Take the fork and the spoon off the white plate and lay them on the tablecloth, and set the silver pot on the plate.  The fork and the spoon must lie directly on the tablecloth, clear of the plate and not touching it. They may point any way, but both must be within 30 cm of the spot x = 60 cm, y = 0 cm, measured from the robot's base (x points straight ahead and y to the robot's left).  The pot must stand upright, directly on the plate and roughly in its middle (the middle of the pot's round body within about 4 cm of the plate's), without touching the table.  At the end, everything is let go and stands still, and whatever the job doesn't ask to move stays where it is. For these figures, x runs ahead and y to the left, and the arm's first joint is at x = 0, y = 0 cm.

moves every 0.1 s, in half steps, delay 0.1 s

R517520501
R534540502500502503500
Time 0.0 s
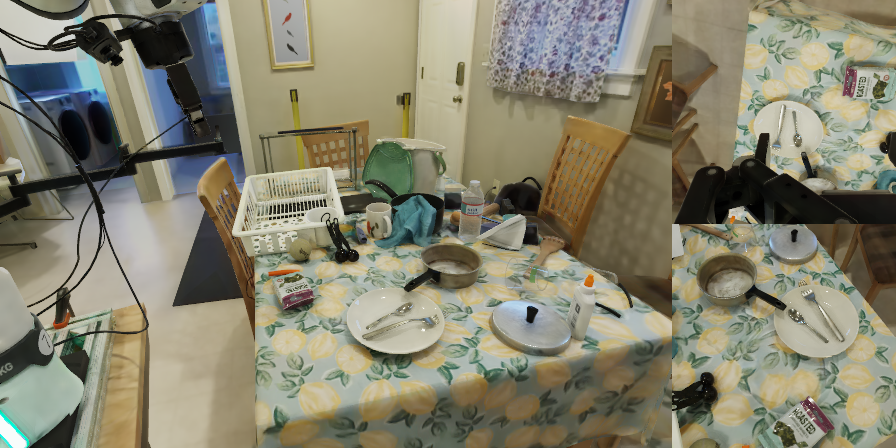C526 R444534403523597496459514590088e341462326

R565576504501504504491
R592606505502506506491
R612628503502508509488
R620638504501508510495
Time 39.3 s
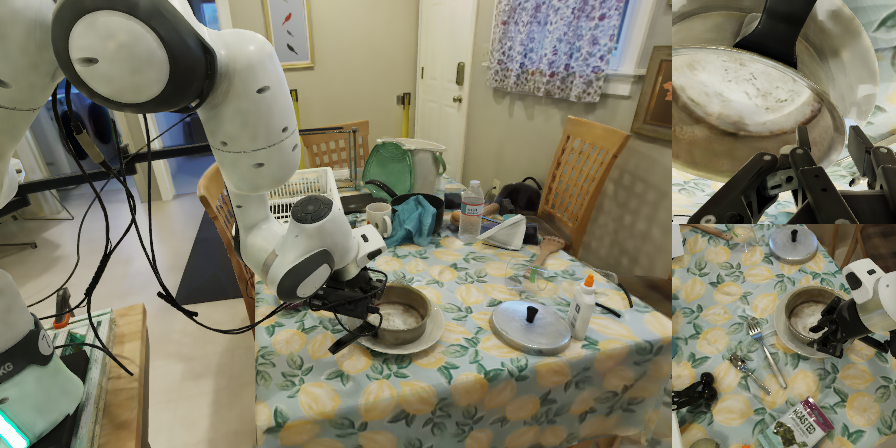C526 R510635425525586544409504542035e453493352

R496442498
R497416497
R498388494498502501536
R495370491498502501536
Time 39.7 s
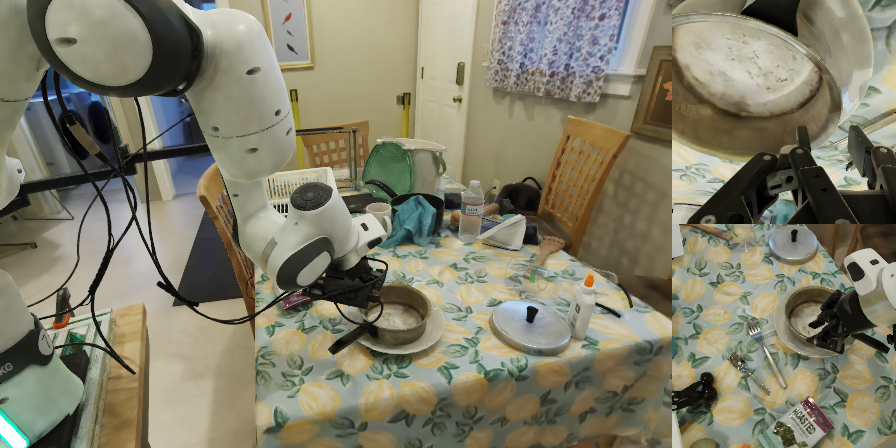C526 R510628426525586545409505541036e450489350

R491384489497504503540
R488404486497504503540
R489444488498504504530
R491474492498506504520
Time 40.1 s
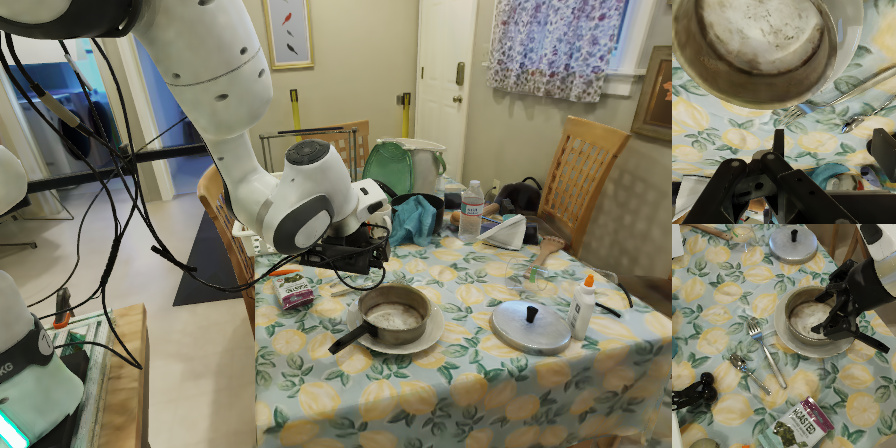C526 R510609426525586544408506540077e442477344

R495494497501506504510
R497500503501506504500
R501500504503506503500
R504498505503506503500
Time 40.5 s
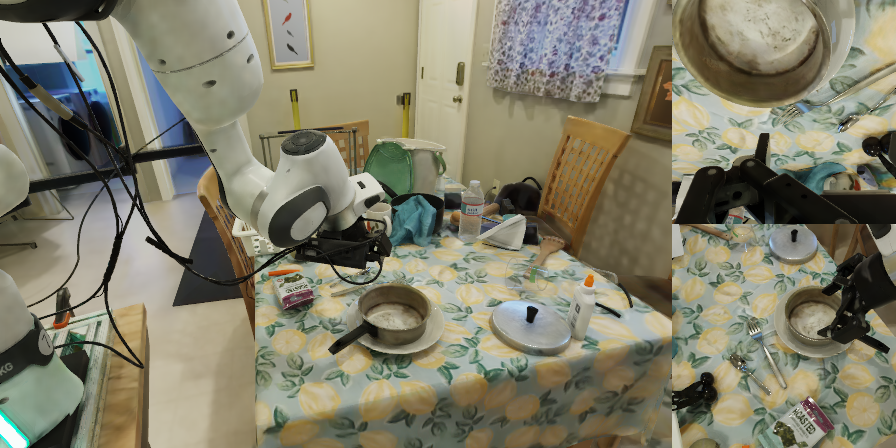C526 R509609425524587543409505540088e440475343

R504498505
R504498505
R505500503
R504500502
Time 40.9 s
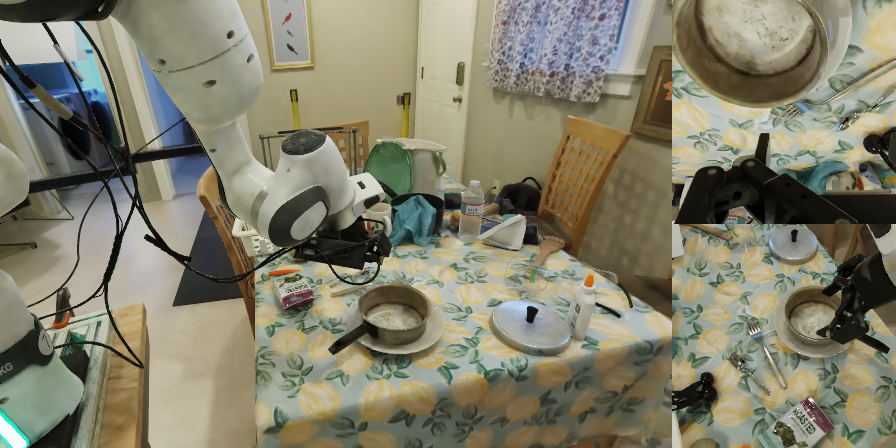C526 R509609425524587544409504542088e440475342

R504500502
R504500502
R504500502
R504500502
R503500503
hold
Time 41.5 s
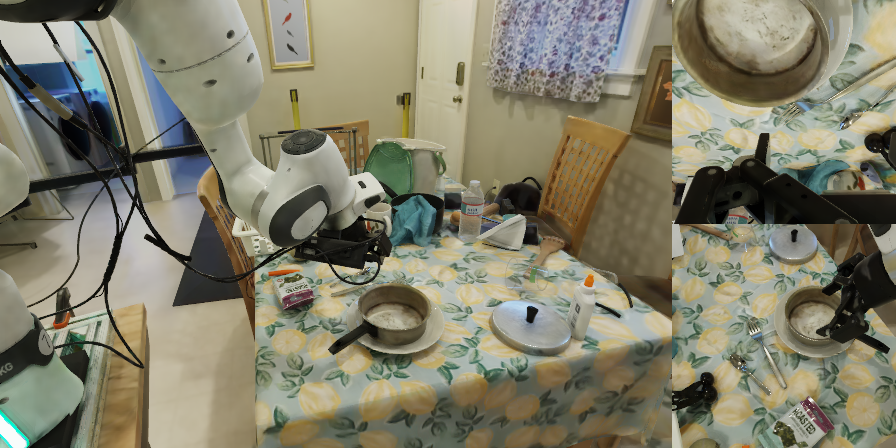C526 R509608425524587544410504542088e440475342

hold
hold
hold
hold
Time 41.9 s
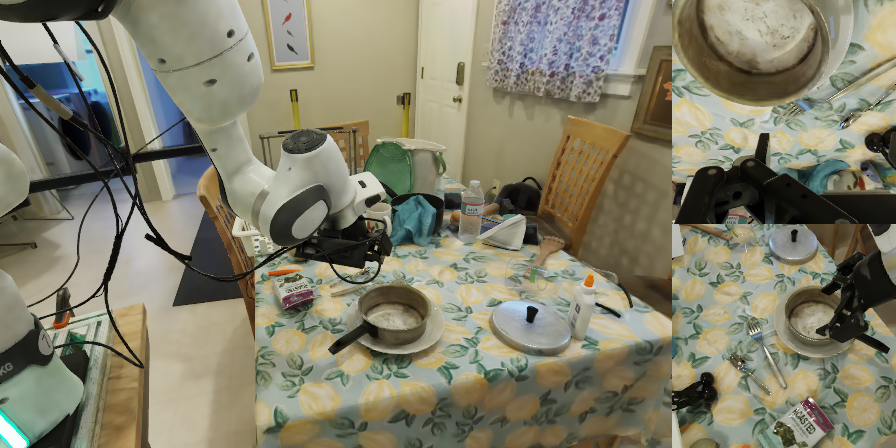C526 R509608425524587544409504542088e440475342

hold
hold
hold
hold
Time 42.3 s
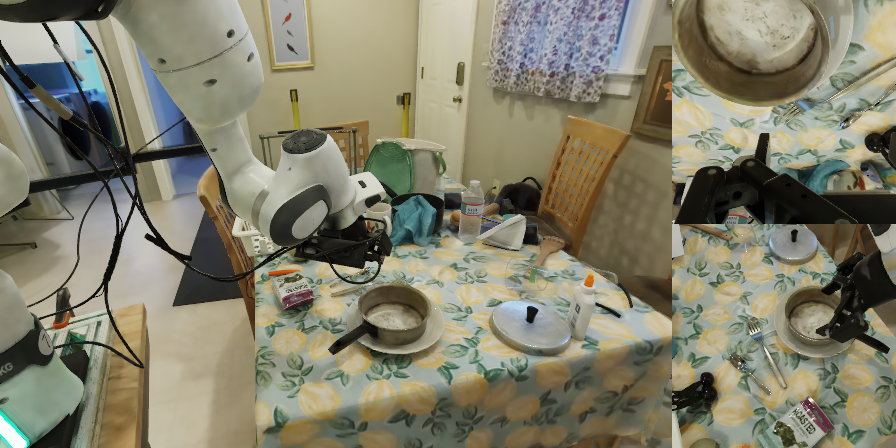C526 R509608425524587544409504542088e440475342

done
